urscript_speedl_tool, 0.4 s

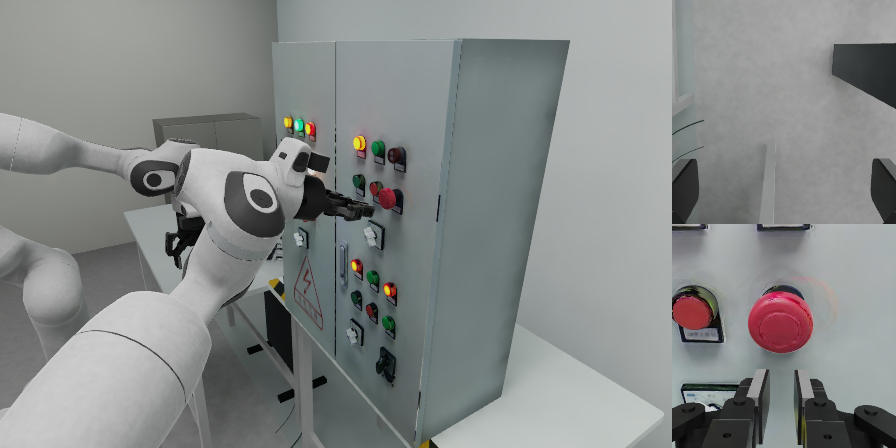R 48 272 735, 79 34 51, 53 2 -85, 14. L -377 538 1032, -1 100 -3, -83 -2 -56, 85. Camera 835, 0 38 92, 100 0 0

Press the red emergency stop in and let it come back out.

speedl(in_tool([0.011, 0.000, 0.029, 0.00, -0.01, 0.00]), a=5) # right
rq_move(255) # right
speedl(in_tool([0.000, 0.000, 0.000, 0.00, 0.00, 0.00]), a=5) # left
rq_move(0) # left
